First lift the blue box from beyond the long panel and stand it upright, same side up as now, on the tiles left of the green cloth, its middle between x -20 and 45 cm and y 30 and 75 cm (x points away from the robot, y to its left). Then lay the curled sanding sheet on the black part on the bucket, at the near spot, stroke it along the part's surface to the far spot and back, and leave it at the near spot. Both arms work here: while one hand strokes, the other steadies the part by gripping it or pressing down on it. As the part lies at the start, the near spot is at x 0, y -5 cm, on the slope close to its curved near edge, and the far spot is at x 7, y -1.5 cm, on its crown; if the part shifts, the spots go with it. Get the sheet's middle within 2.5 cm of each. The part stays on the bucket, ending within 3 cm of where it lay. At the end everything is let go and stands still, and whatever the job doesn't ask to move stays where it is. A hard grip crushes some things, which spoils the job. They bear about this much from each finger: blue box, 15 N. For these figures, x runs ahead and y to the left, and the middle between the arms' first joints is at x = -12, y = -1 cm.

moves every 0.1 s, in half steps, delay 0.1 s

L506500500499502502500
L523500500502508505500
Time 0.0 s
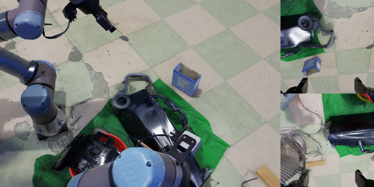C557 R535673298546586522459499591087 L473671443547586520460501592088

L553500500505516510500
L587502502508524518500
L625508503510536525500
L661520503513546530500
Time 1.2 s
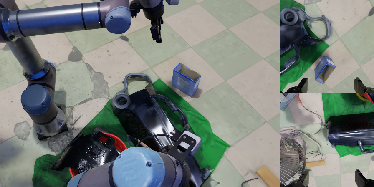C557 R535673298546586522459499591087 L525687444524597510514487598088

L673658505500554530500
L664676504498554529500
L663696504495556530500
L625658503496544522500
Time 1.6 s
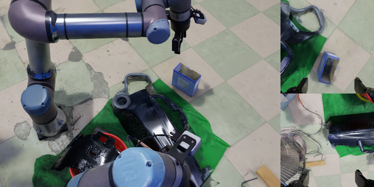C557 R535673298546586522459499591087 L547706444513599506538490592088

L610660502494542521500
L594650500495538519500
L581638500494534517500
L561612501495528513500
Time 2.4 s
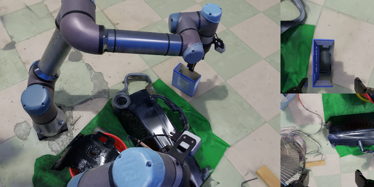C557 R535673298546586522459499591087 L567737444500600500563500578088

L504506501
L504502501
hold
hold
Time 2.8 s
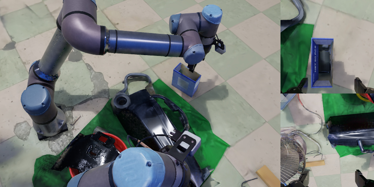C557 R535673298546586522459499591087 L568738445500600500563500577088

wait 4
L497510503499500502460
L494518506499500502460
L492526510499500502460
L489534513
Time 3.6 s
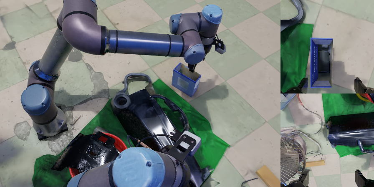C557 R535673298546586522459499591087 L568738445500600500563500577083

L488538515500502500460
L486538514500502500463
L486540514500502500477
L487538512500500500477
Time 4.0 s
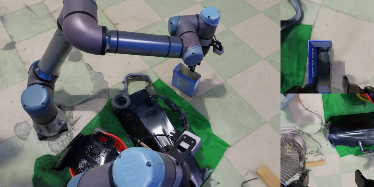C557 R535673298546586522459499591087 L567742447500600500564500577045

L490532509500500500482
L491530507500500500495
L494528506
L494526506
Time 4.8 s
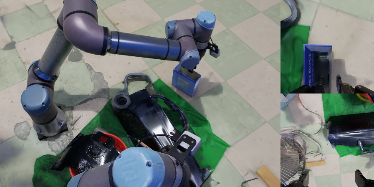C557 R535673298546586522459499591087 L565749449500600500564500577025

L495522502
L495520502
L495518502
L495516502
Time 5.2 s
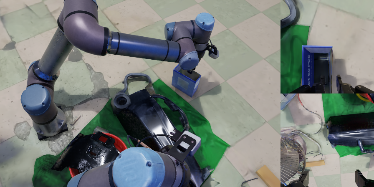C557 R535673298546586522459499591087 L565751449500600500564500577025

L495516502
L495514502
L496512501
L496512501
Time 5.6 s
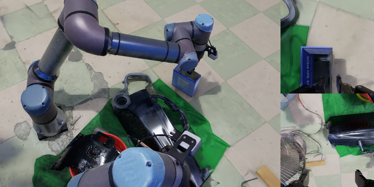C557 R535673298546586522459499591087 L564753449500600500564500577025

L497512501
L497512501
L497510501
L497510501
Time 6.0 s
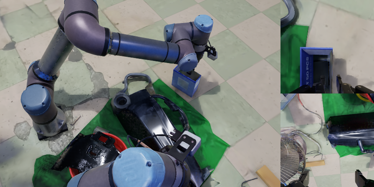C557 R535673298546586522459499591087 L564754450500600500564500577025

L496510501
L496512501
L496512501
L496512501
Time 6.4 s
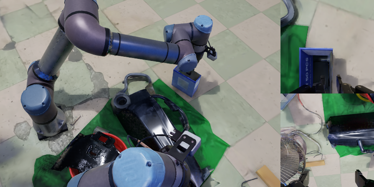C557 R535673298546586522459499591087 L564755450500600500564500577025

L496510501
L497508501
L498506499
L498506499
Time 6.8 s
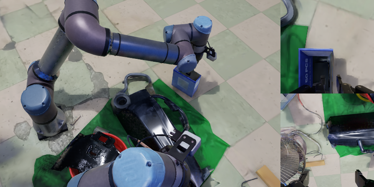C557 R535673298546586522459499591087 L564756450500600500564500577025

L498504499
L498504499
hold
hold
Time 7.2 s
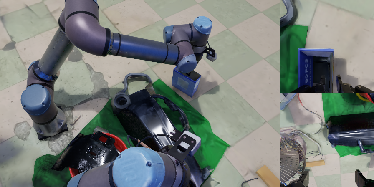C557 R535673298546586522459499591087 L563756450500600500564500577025

hold
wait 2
L500498500500500500480
L500498500500500500480
L500498500500500500480
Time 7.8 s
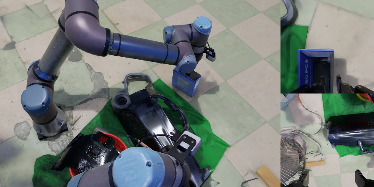C557 R535673298546586522459499591087 L563756450500600500564500577025

hold
L500498500500500500489
hold
hold
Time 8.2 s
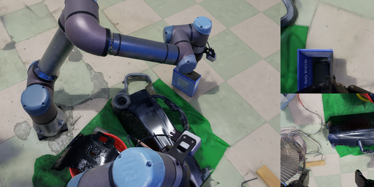C557 R535673298546586522459499591087 L563756450500600500564500577004

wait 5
L500484500
L500468500
L500428500
L500392500
L500358500
L500334500
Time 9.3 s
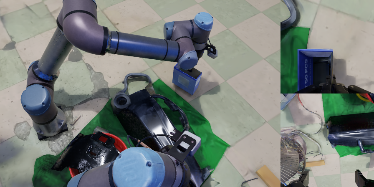C557 R535673298546586522459499591087 L563749450500600500564500577004

L500320500
L498358499
L498356499
L498398499
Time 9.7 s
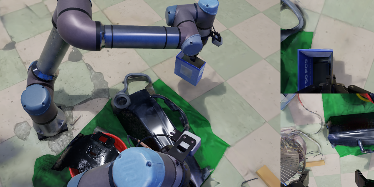C557 R535673298546586522459499591087 L564730450500600500564500577004

L498428499
L498458499
L498478499
L498490499
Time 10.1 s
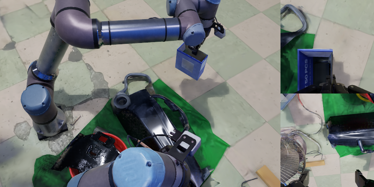C557 R535673298546586522459499591087 L563719450500600500564500577004

hold
L500506500
L500508500
L502510501
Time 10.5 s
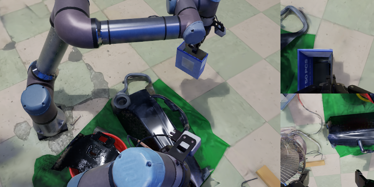C557 R535673298546586522459499591087 L563718450500600500564500577004

L500510500
L500508500
L500506500
hold
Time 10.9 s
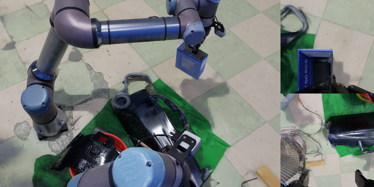C557 R535673298546586522459499591087 L563718450500600500564500577004

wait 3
L489506517
L455526565
L401554632
L333584697
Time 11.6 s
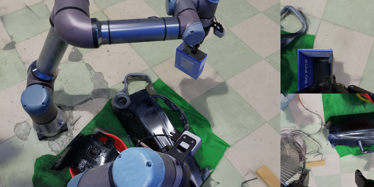C557 R535673298546586522459499591087 L562720452500600500564500577004

L351570671
L294590698
L339568644
L284586662
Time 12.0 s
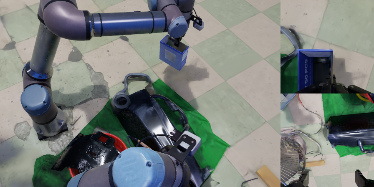C557 R535673298546586522459499591087 L543730474500600500564500577004

L332564618
L281582629
L330562594
L295572596
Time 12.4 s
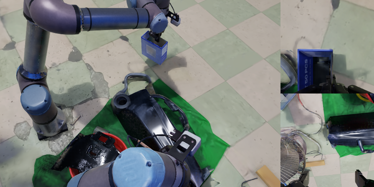C557 R535673298546586522459499591087 L520740491500600500564501577004

L290572581
L312562566
L360544545
L412526526
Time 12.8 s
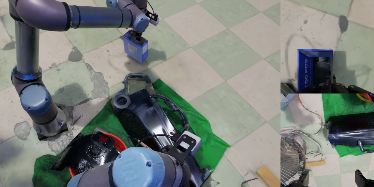C557 R535673298546586522459499591087 L497749501500600500564501577004

L453512513
L476504506
L490498503
hold
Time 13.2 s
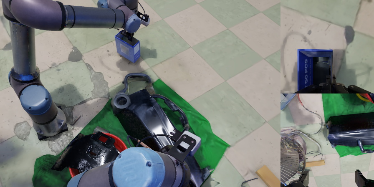C557 R535673298546586522459499591087 L488751504500600500564500577004

L507496498
L509496499
L510498497
L509498499
L507498498
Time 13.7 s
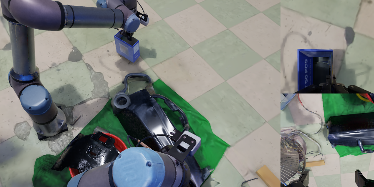C557 R535673298546586522459499591087 L487751504500600500564500577004

hold
hold
hold
hold
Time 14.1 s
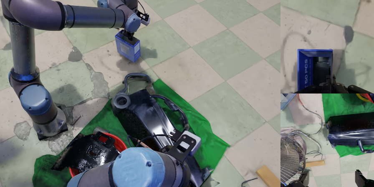C557 R535673298546586522459499591087 L488751504500600500564500577004

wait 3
L497508501
L497514501
L498520499
L500524500
L500526500
L500528500
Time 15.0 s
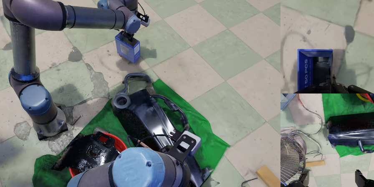C557 R535673298546586522459499591087 L488753504500600500564500577004

L500522500500500500521
L500516500500500500520
L500508500500500500521
L500504500500500500521
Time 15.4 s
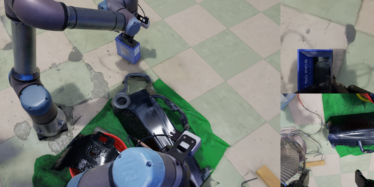C557 R535673298546586522459499591087 L488756504500600500564500577009

L500502500500500500510
hold
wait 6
L500454500
L500410500
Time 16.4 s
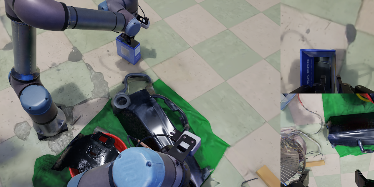C557 R535673298546586522459499591087 L488756504500600500564500577024

L497372490500504500500
L494350481498508499500
L484352450494522498514
L474360420491534497514
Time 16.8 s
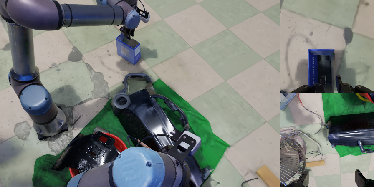C557 R535673298546586522459499591087 L488744503500600499565501576024

L465370396489546496525
L460376381487552495525
L457380372484556496527
L453384366484558496521
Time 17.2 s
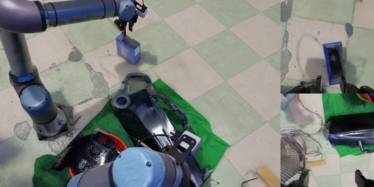C557 R535673298546586522459499591087 L484727492501600495577503564041

L453386364484558496525
L452386363484560496521
L452386363482560496526
L451386365482560496521
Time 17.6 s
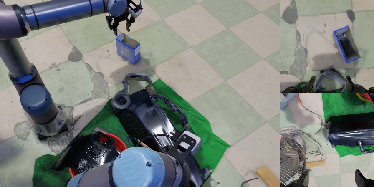C557 R535673298546586522459499591087 L478714476500599488590506543062

L465412398487544495516
L476438430492530497511
L486464461496516499500
L494482481498508499500
